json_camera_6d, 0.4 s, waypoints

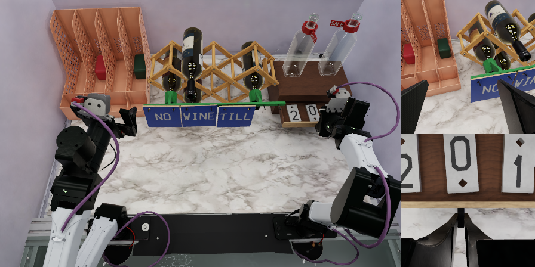R 428 -30 986, -1 -33 94, 100 -1 1, 8. L -220 -71 728, 18 -86 48, 98 16 -8, 86. Camera 941, 0 -49 -87
{"right": {"position": [0.428, -0.030, 0.986], "rotation": [-0.006, -0.944, -0.330, 1.000, -0.009, 0.007], "gripper": 0.008}, "left": {"position": [-0.220, -0.071, 0.728], "rotation": [0.006, -0.488, -0.873, 0.983, 0.163, -0.084], "gripper": 0.086}}

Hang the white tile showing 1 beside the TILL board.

{"right": {"position": [0.427, -0.013, 0.991], "rotation": [0.002, -0.963, -0.270, 1.000, -0.002, 0.013], "gripper": 0.036}, "left": {"position": [-0.220, -0.071, 0.728], "rotation": [0.006, -0.487, -0.873, 0.983, 0.162, -0.083], "gripper": 0.086}}
